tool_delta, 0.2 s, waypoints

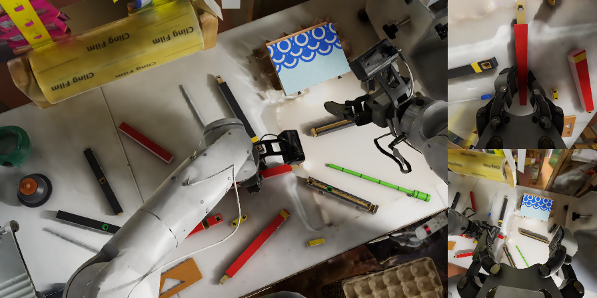R 228 800 376, -49 57 66, 80 0 60, 121. L 69 1044 269, 25 97 7, 25 1 -97, 19. Camera 1063, 0 95 30, 100 0 0

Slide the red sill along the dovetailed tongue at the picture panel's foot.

L500500496500500500485
